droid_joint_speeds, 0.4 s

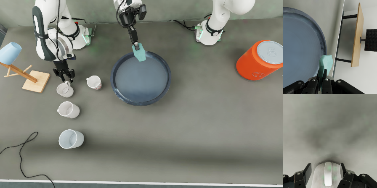R joints -85 -23 104 -160 149 167 67, 370 -532 46, 48 -7 -87, 16 99 1, 61. L joints -52 20 -33 -101 66 90 147, 320 -15 323, 80 29 -53, 50 18 85, 7. Camera 799 40 936, -34 -5 -94, 0 100 -5

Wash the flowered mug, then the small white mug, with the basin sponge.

[-0.14, -0.24, 0.23, 0.03, -0.02, -0.16, 0.21, 0.32, 0.00, 0.00, 0.00, 0.00, 0.00, 0.00, 0.00, 1.00]
